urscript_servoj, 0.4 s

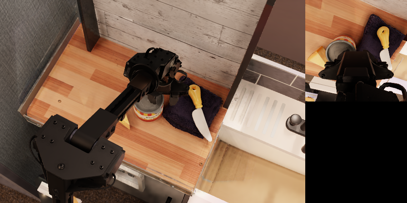R joints -1 18 15 0 57 -23, 333 -15 65, 2 -3 -100, 37 -93 3, 26. Camera 22 -147 866, 34 17 -93, 45 -89 0
servoj([-0.0188, 0.3189, 0.2643, 0.0053, 0.9969, -0.3999])
rq_move(122)

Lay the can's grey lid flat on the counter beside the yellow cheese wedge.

servoj([-0.0203, 0.3419, 0.2724, 0.0122, 0.9701, -0.4100])
rq_move(255)
